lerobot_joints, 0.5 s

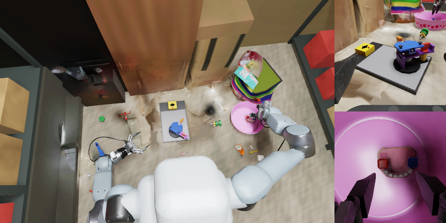R joints 0 29 -90 53 117 -24 -1, 438 -608 91, 25 -7 -97, -30 -95 0, 52. L joints 81 -62 -31 -74 -22 -30 64, 345 168 204, 49 -86 -15, -87 -50 0, 101. Camera 51 38 1493, 34 -2 -94, -11 -99 -1
{"right_j1.pos": 0.1, "right_j2.pos": 29.3, "right_j3.pos": -90.1, "right_j4.pos": 52.6, "right_j5.pos": 117.3, "right_j6.pos": -23.7, "right_j7.pos": -1.2, "right_grip.pos": 51, "left_j1.pos": 81.2, "left_j2.pos": -62.1, "left_j3.pos": -31.2, "left_j4.pos": -74.1, "left_j5.pos": -22.0, "left_j6.pos": -29.7, "left_j7.pos": 64.2, "left_grip.pos": 99}

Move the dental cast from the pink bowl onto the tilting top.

{"right_j1.pos": -5.1, "right_j2.pos": 35.0, "right_j3.pos": -89.9, "right_j4.pos": 42.8, "right_j5.pos": 119.1, "right_j6.pos": -22.5, "right_j7.pos": -5.4, "right_grip.pos": 85, "left_j1.pos": 81.2, "left_j2.pos": -62.1, "left_j3.pos": -31.2, "left_j4.pos": -74.1, "left_j5.pos": -22.0, "left_j6.pos": -29.7, "left_j7.pos": 64.2, "left_grip.pos": 100}
